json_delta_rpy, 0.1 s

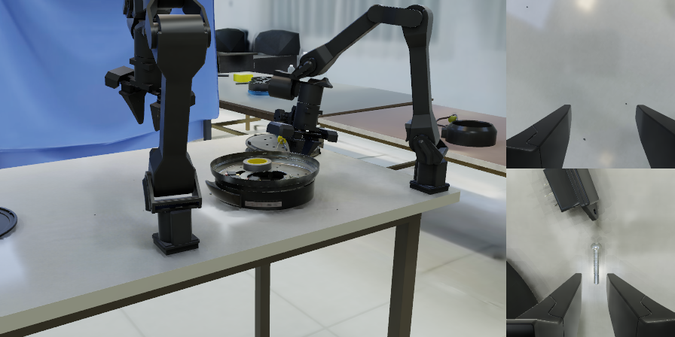R 241 -113 37, -2 21 -98, 6 -97 -21, 15. L 222 269 177, 28 -4 -96, -85 -48 -22, 40. Camera -805 625 385, 83 -48 -28, -50 -86 0

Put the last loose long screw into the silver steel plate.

{"right": {"position": {"x": -0.2, "y": -0.1, "z": -1.8}, "rotation": {"roll": 0.0, "pitch": 0.2, "yaw": -0.2}}}
